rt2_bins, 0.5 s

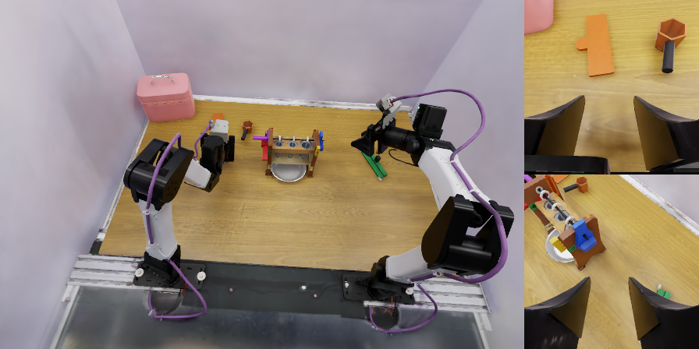R 397 -243 205, 62 69 -37, 75 -66 1, 51. L 462 218 45, 95 5 -30, 3 -100 -8, 64. Camera -171 36 843, 54 2 -84, 6 -100 2

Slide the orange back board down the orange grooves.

0 128 128 128 128 128 128 102 136 129 119 127 126 131 68
